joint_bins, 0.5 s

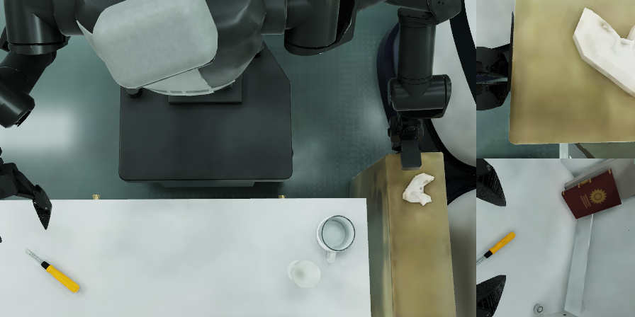R joints 19 -8 -28 -153 17 71 60, 373 -340 222, 77 22 -60, 27 -96 0, 92. L joints 38 46 6 -85 40 35 2, 128 566 -157, 22 19 -96, 1 -98 -19, 3. Camera 393 103 1426, -15 0 -99, 1 100 0

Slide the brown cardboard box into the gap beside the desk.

128 128 128 128 128 128 128 255 128 126 127 130 127 133 128 11
